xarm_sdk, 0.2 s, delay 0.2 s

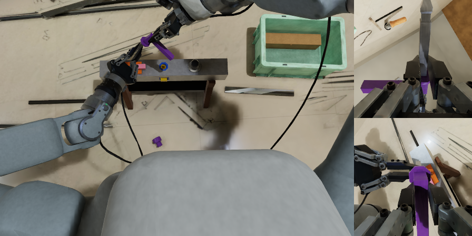R 451 91 453, -15 69 -71, 85 -28 -45, 16. L 443 131 420, 86 -45 -24, 51 67 54, 10. Camera 101 26 1196, 16 0 -99, -2 -100 0
right.set_servo_cartesian([450.6, 91.4, 453.5, -147.5, -33.0, 52.4])
right.set_gripper_position(133)
left.set_servo_cartesian([443.4, 130.8, 419.6, 114.4, 53.7, 82.4])
left.set_gripper_position(83)

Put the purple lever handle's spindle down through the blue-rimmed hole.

right.set_servo_cartesian([450.0, 91.4, 452.3, -147.4, -33.0, 52.4])
right.set_gripper_position(0)
left.set_servo_cartesian([443.0, 130.7, 419.4, 114.8, 53.8, 82.5])
left.set_gripper_position(241)
